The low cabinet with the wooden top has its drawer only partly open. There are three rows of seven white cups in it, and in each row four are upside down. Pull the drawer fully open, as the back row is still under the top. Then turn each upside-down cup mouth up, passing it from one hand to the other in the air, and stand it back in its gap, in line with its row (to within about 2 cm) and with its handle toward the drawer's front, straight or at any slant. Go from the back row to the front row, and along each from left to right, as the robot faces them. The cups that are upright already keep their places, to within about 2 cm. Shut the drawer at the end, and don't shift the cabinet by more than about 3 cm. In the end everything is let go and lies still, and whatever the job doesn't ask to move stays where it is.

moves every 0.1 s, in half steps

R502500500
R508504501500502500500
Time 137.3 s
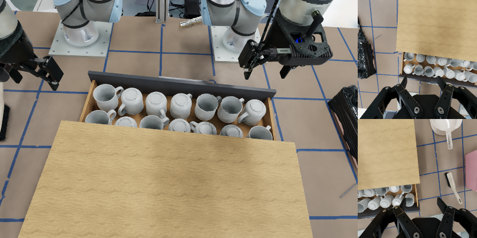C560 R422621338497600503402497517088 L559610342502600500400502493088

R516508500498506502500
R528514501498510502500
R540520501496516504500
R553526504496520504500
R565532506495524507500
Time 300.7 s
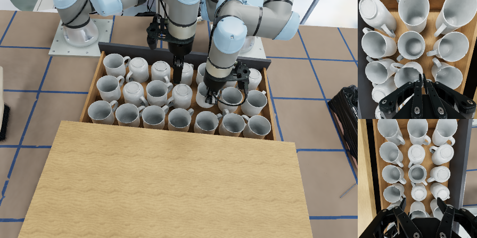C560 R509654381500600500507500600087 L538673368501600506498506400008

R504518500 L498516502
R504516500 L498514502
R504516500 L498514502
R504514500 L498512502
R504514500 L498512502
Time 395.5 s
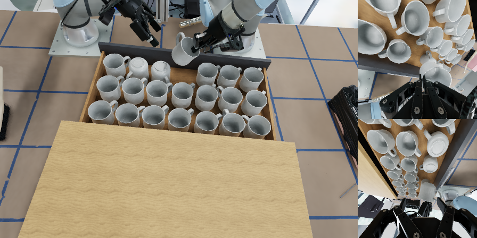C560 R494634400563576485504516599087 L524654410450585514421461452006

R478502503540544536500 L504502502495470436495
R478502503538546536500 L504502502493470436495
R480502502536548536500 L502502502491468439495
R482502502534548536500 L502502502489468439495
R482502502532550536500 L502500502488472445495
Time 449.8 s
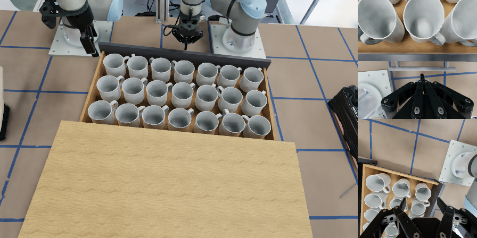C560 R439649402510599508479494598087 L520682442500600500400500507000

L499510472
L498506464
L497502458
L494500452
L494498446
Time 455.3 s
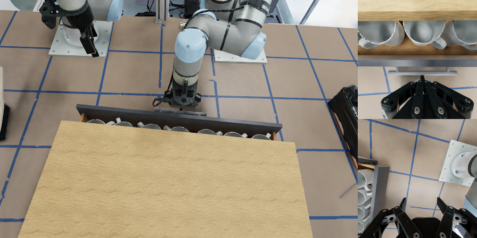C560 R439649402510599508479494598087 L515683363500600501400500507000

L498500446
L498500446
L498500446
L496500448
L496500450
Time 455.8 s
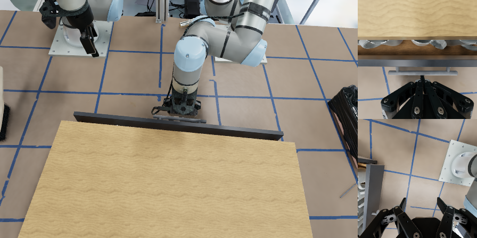C560 R439649402510599508479494598087 L514683356500600501400500507000

L497500454
L497500458
L498500464
L498498468
L499498472
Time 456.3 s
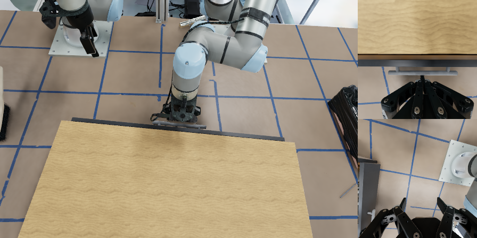C560 R439649402510599508479494598087 L514683351500600501400500507000

L499498478
L500500482
L501500488
L501500492
L501500506
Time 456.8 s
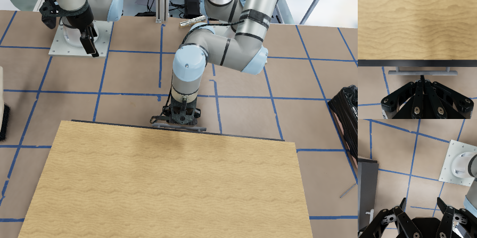C560 R439649402510599508479494598087 L513683349500600500400500507000

L502500520
L503492528
L504484536
L502474534
L501466530
L501460524
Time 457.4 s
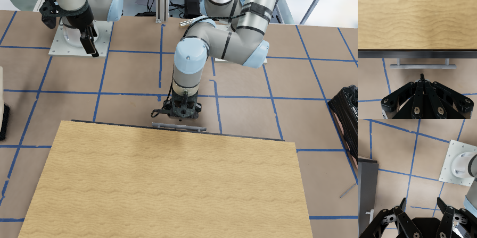C560 R439649402510599508479494598087 L514681353500600500400500507000

L500458520
L500454518500500500540
L500454516500500500540
L500452514500500500540
L499450512500500500540
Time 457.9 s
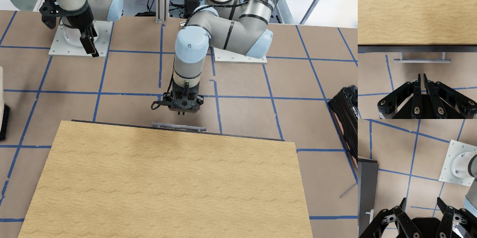C560 R439649402510599508479494598087 L514674356500600500400500507020

L499450512500500500540
L499450512500500500540
L499450512500500500540
L499462508500500500540
L499474506500500500538
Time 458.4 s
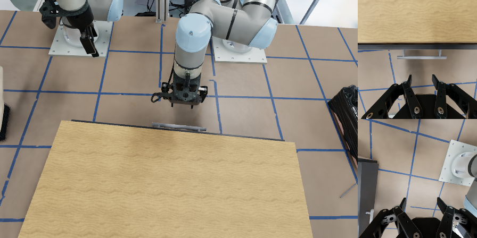C560 R439649402510599508479494598087 L514667358500600501400500507071

L500484502500500500524
L500492502498500500511
L500494500498500500507
hold
hold
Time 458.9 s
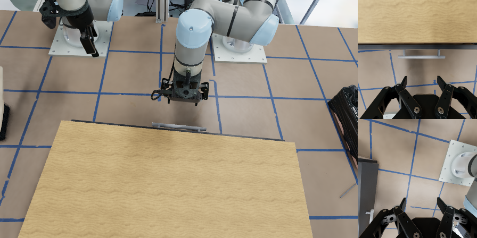C560 R439649402510599508479494598087 L514665358500600500400500507088

hold
hold
hold
hold
hold
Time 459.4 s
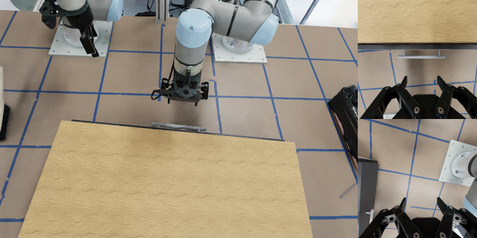C560 R439649402510599508479494598087 L514665358500600500400500507088

hold
hold
hold
hold
hold
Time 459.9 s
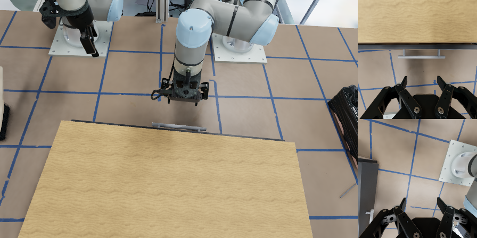C560 R439649402510599508479494598087 L514665358500600500400500507088

hold
hold
hold
hold
hold
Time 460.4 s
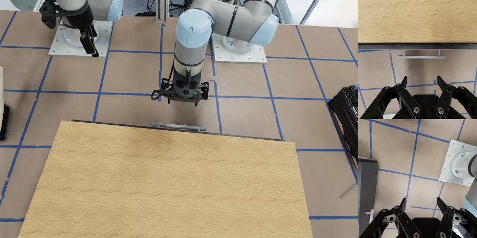C560 R439649402510599508479494598087 L514665358500600500400500507088

done
